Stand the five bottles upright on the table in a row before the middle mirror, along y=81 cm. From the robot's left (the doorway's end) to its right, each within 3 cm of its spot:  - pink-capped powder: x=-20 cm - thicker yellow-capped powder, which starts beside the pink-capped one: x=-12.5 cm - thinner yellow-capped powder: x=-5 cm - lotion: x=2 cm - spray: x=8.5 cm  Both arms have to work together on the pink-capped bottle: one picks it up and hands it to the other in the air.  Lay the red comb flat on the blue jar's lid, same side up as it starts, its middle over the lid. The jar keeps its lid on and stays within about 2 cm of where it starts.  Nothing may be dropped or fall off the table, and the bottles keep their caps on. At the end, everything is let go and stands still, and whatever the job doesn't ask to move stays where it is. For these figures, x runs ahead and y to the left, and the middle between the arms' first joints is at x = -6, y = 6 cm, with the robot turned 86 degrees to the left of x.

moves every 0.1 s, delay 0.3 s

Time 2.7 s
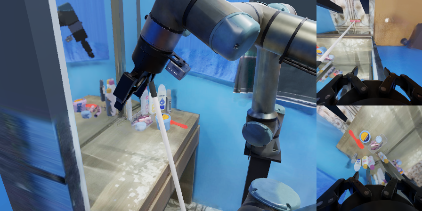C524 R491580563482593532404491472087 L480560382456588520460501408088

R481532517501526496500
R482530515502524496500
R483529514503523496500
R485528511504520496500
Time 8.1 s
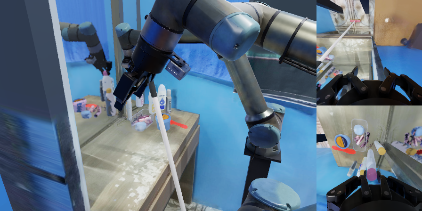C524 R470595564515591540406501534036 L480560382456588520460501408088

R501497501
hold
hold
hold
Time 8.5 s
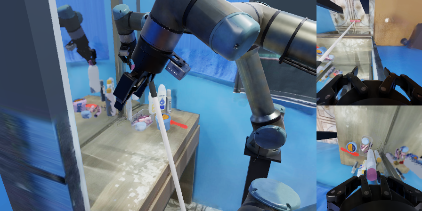C524 R468581549510591541403500522036 L480560382456588520460501408088

R486501487500495500490
R451506450499482501490
R410512397499465501490
R430510416499472500490
R427514390500467500490
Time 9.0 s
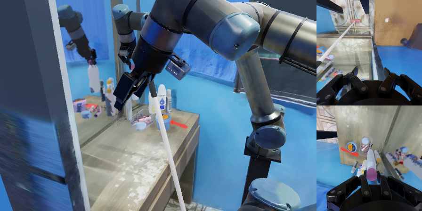C524 R465581546508591542402501518036 L480560382456588520460501408088

R429518365500463500490
R438516378500467500490
R460514396501474500490
R476510427501482500490
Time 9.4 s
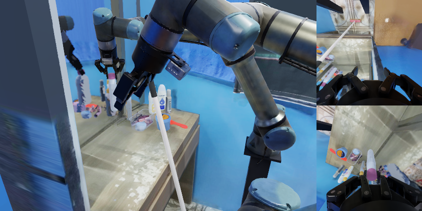C524 R438585511491591541402500479036 L480560382456588520460501408088

R480508438500485500490
R495502485500496500490
hold
hold
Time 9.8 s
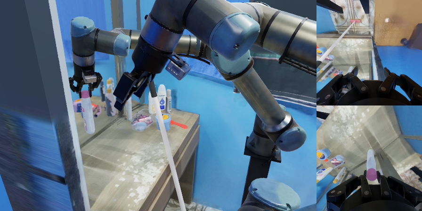C524 R422590472478591536415500447036 L480560382456588520460501408088

hold
hold
L496503503500499501500
L486511513500498505500
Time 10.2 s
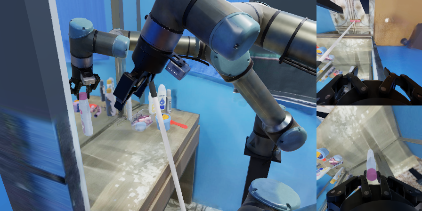C524 R421591470477591536416500446036 L480560382456588520460501408088

L474521526500495510500
L468529537501493515500
L469531544503492518500
L475530545506492519500
L483525541508493517500
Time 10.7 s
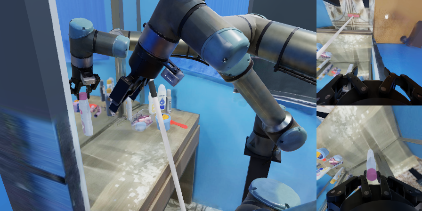C524 R421591470477591536416500446036 L474565388448584518464498407088

L491519532508494514500
L496512520505496509500
L499506509502498504500
L499502502
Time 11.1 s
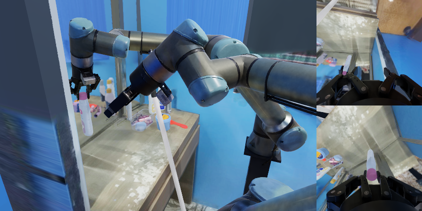C524 R421591470477591536416500445036 L465575404429568518474498404088

hold
hold
hold
hold
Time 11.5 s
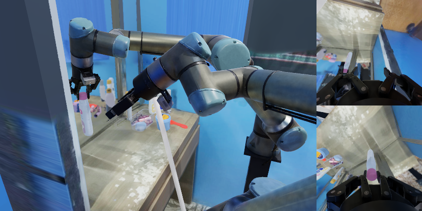C524 R421591470477591536416500445036 L464577407425564518476500403088

L499501504
L496503513501503499500
L491506527501507497500
L485509541501511496500
L479514552501515496500
L473518560502518497500
L467522563503520498500
L463525564504521500500
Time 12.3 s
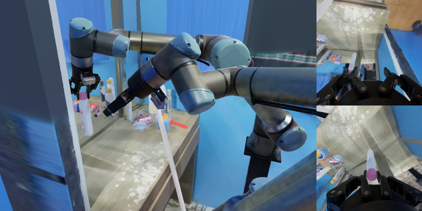C524 R421591470477591536416500445036 L461580418430566526467502406088

L460529559505522503500
L459531553506523506500
L460534544505522507500
L463534534505520509500
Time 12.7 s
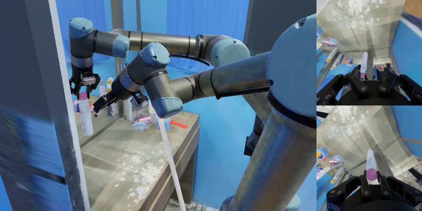C524 R421591470477591536416500445036 L449588441440566545444506417088

L469533524504518509500
L475529516504515509500
L482523510503511507500
L489514505502507505500
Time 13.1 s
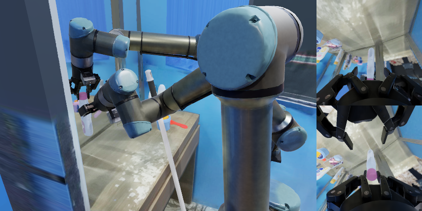C524 R421591470477591536416500445036 L434600456449557565424505436088

L495506502501503502500
hold
hold
hold
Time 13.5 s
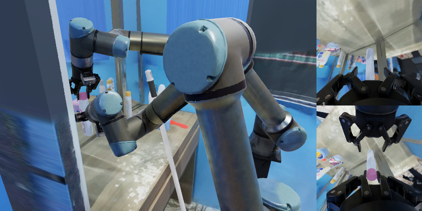C524 R421591470477591536416500445036 L428608459454550573415500447088

hold
L497503505500500500480
L495506509500500500480
L493508512500499500481
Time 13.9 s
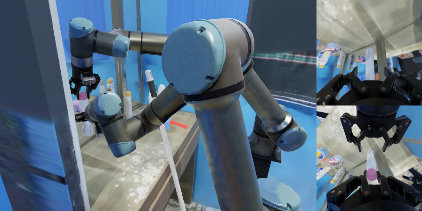C524 R421591470477591536416500445036 L428608459454550573415500447088

L493507512
L493507512
L493508512
L493509512
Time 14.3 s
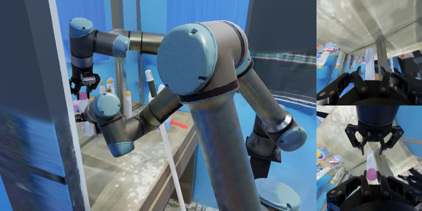C524 R421591470477591536416500445036 L426610462454550573416500446068

L493508512
L493508512
L493508512
L496505508500499500460
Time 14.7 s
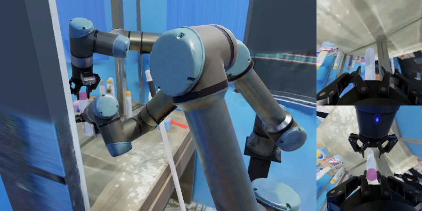C524 R421591470477591536416500445036 L424613467453550573416500446068

L498502504500499500460
L500500501500500500460
L500500500500500500460
L500500500500500500461
